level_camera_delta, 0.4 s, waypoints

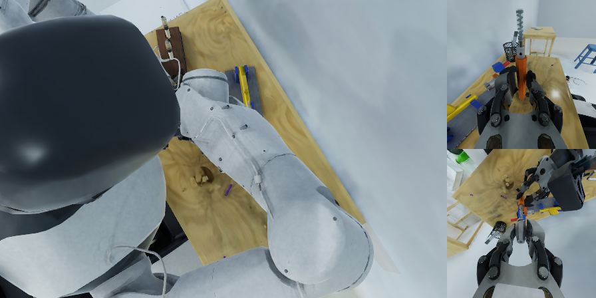R -22 1107 213, 2 100 1, -2 0 100, 20. L -25 1239 216, 71 0 -70, -70 1 -71, 18. Camera 1359, 0 99 16, 100 0 0

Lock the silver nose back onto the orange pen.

R500531499500501502480 L499501500500500500482
